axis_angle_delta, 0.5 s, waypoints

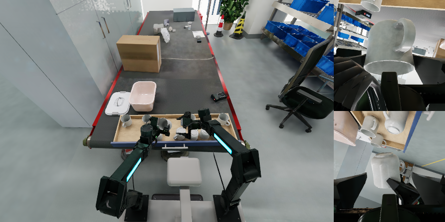R 395 3 250, 21 88 -43, -94 7 -32, 88. L 404 99 252, 81 -47 -34, 40 88 -26, 77. Camera -66 53 959, 64 3 -77, 1 -100 -3

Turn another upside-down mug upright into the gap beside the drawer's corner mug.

right position: 0.4 -1.6 1.0; rotation: 0.37 0.87 -0.32 31.4
left position: 4.9 11.0 -1.0; rotation: 0.09 0.42 0.90 39.1; gripper: 3.7
